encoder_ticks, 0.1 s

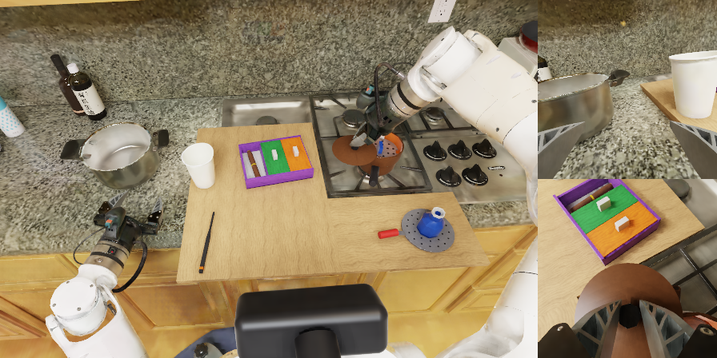R joints 23 -49 -26 -57 56 35 68, 581 -204 148, 24 43 -87, 88 -48 0, 20. L joints 97 -92 -130 -117 8 19 -54, 490 345 75, 98 -17 -12, -18 -98 -11, 84. Camera -21 27 722, 65 -1 -76, -4 -100 -3
2314,1495,1754,1397,2681,2444,2819,20,3154,996,564,716,2134,2268,1437,84

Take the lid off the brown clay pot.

2322,1500,1763,1350,2688,2458,2798,0,3154,996,564,716,2134,2268,1437,84
